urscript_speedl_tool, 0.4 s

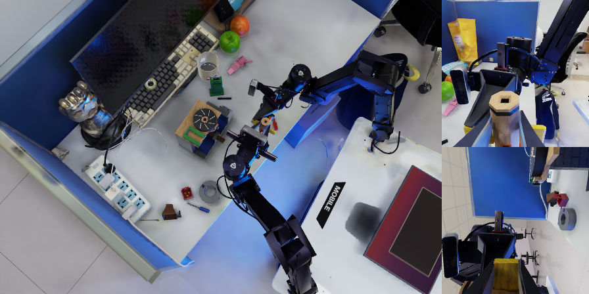R 110 1152 414, -73 -4 -68, -4 100 -2, 23. L 131 1128 385, 52 1 86, 86 -2 -52, 26. Camera 1332, 0 96 27, 100 0 0

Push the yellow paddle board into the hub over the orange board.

speedl(in_tool([0.000, -0.030, 0.002, -0.03, 0.00, -0.01]), a=5) # right
rq_move(225) # right
speedl(in_tool([0.002, -0.002, -0.001, 0.01, 0.01, 0.00]), a=5) # left
rq_move(220) # left
